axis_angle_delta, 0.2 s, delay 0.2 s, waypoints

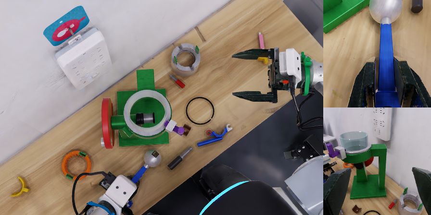R 226 -205 245, 61 79 -4, 79 -61 -1, 70. L 198 92 17, 19 -75 -64, -97 -24 0, 17. Camera 127 59 1050, 17 -12 -98, -60 -80 0

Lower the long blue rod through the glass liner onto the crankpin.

right position: 0.0 0.1 0.0; rotation: -0.59 -0.38 0.71 0.5; gripper: 7.0
left position: -0.1 0.2 3.6; gripper: 0.3
